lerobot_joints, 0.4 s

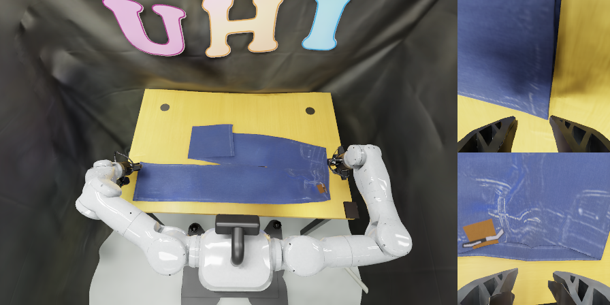R joints 9 -6 -10 -89 5 0 73, 425 -469 172, 25 7 -97, 97 3 25, 30. L joints 151 33 -84 -66 49 -8 34, 457 515 38, 52 -22 -82, 0 97 -26, 26. Camera -94 22 1266, 47 1 -88, 3 -100 1
{"right_j1.pos": 9.3, "right_j2.pos": -6.2, "right_j3.pos": -9.9, "right_j4.pos": -88.9, "right_j5.pos": 4.9, "right_j6.pos": 0.2, "right_j7.pos": 73.1, "right_grip.pos": 38, "left_j1.pos": 151.0, "left_j2.pos": 33.4, "left_j3.pos": -84.1, "left_j4.pos": -66.4, "left_j5.pos": 49.4, "left_j6.pos": -8.4, "left_j7.pos": 34.5, "left_grip.pos": 33}

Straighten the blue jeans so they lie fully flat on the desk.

{"right_j1.pos": 9.3, "right_j2.pos": -6.2, "right_j3.pos": -9.9, "right_j4.pos": -88.9, "right_j5.pos": 4.9, "right_j6.pos": 0.2, "right_j7.pos": 73.1, "right_grip.pos": 40, "left_j1.pos": 134.7, "left_j2.pos": 35.7, "left_j3.pos": -77.4, "left_j4.pos": -79.7, "left_j5.pos": 48.9, "left_j6.pos": -10.8, "left_j7.pos": 26.5, "left_grip.pos": 40}
